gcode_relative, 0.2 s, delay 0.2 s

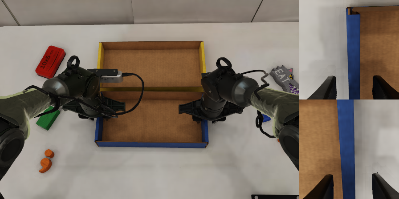R 286 -153 41, -1 -1 -100, -1 -100 1, 35. L 295 149 44, 1 0 -100, -2 -100 0, 36. Camera -9 -11 857, 40 2 -92, 0 -100 -2

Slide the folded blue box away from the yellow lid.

T1 G91 G1 X-3.9 Y0.9 Z1.0 A0.1 B0.1 C0.0 S0.0
T2 G91 G1 X-4.3 Y0.6 Z2.2 A0.0 B0.0 C0.1 S0.0
